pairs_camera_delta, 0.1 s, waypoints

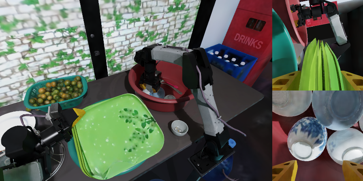R 78 -9 844, 5 72 70, 85 34 -40, 56. L -187 93 514, 75 -48 45, 7 -63 -78, 47. Camera 651, 0 -74 -67

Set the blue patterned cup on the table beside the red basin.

R: position x=-14 y=-17 z=+6 rotation rx=+2.2 ry=+2.0 rz=+1.1 grip=+1 | L: position x=-1 y=+0 z=+0 rotation rx=-0.1 ry=-0.2 rz=-0.3 grip=-44
